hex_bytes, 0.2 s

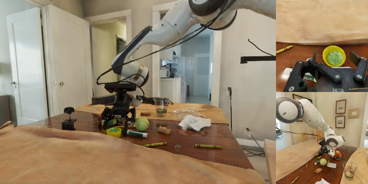R -99 214 597, -18 65 -74, -97 2 25, 88. Camera 250, 0 11 99, 100 2 0

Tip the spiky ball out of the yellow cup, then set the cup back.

800800800800800800001
